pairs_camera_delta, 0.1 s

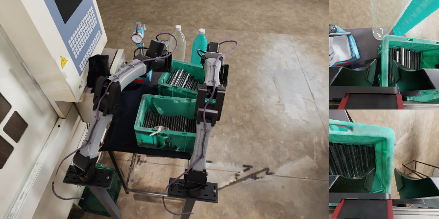R 276 -121 1135, 45 23 86, 88 5 -47, 62. L 11 -221 1201, 40 -21 89, 92 13 -38, 51. Camera 956, 0 -62 -79

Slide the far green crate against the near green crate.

R: position x=+5 y=+11 z=+13 rotation rx=-1.1 ry=-0.5 rz=+0.4 grip=+1 | L: position x=+0 y=+1 z=+5 rotation rx=+0.1 ry=+0.4 rz=+0.1 grip=+1
